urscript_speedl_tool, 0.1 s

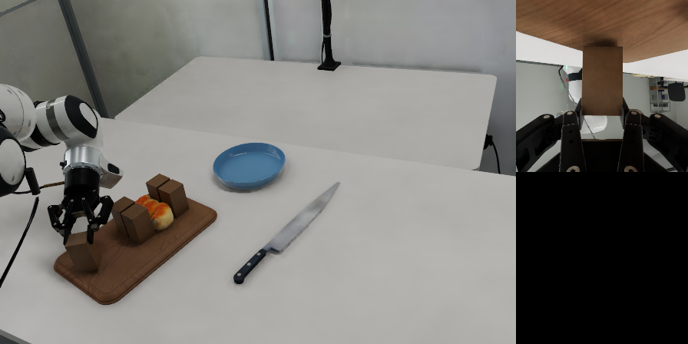R -459 641 763, 10 37 -93, 99 -2 10, 46. Camera 738, -7 56 83, 99 12 0

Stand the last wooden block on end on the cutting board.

speedl(in_tool([0.000, 0.000, 0.000, 0.00, 0.00, 0.00]), a=5)
rq_move(238)
